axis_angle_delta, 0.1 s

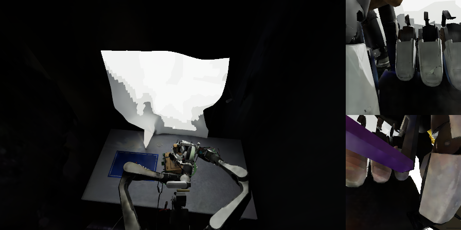R 427 -14 211, -52 78 34, -83 -56 1, 23, tips 43 97 69, 47 47 75, 26 76 6, 41 75 -7, 54 72 -21. L 428 -12 324, 52 52 -67, 73 -68 4, 17, tips 45 -92 66, 44 -48 68, 25 -71 7, 30 -78 -18, 50 -69 -22. Camera -42 23 1209, 64 -3 -77, -3 -100 1

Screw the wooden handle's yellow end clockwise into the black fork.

right position: 0.0 0.0 0.0; rotation: -0.46 -0.88 -0.10 0.1; gripper: 0.0; thumb: 0.0 0.0 0.0; index: 0.0 0.0 0.0
left position: 0.0 -0.2 -0.4; rotation: 0.90 0.44 -0.07 1.3; gripper: 0.0; thumb: 0.0 0.0 0.0; index: 0.0 0.0 0.0; ring: 0.0 0.0 0.0
